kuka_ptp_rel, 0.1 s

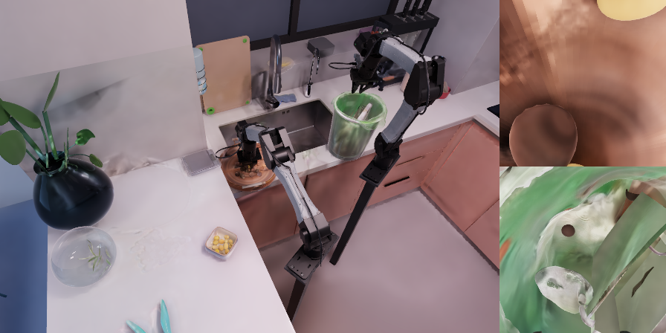R joints -30 81 78 -76 0 18, 236 -387 196, 17 -10 -98, -74 -67 -6, 29. L joints -25 163 130 -52 0 10, 482 24 -122, 8 -4 -100, -57 -82 -1, 17. Camera -139 727 969, 43 -49 -76, -75 -66 0

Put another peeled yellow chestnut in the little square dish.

R: GRIP(28.8)
L: PTP_REL {A1 0.03, A2 -0.10, A3 0.01, A4 -0.06, A5 0.09, A6 0.02}
L: GRIP(9.4)
